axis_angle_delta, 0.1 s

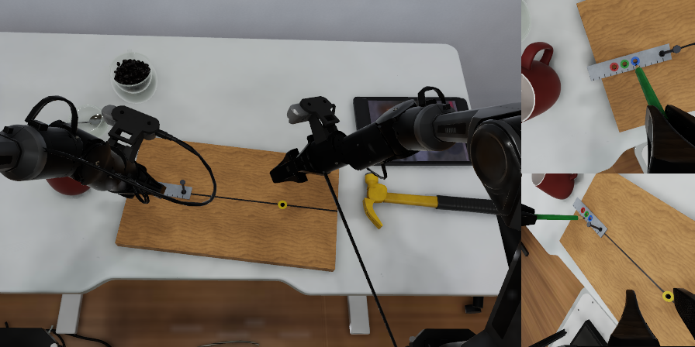R 325 -84 134, 1 64 -76, 50 -66 -56, 44. L 292 171 148, 19 -9 -98, -40 -92 0, 9. Camera -10 -8 844, 42 -4 -91, -1 -100 4

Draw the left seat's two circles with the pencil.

right position: 0.0 0.0 0.0; rotation: -0.37 -0.41 0.84 0.1; gripper: 4.5
left position: 0.0 -0.1 -0.2; rotation: 0.65 -0.25 -0.72 0.5; gripper: 0.0
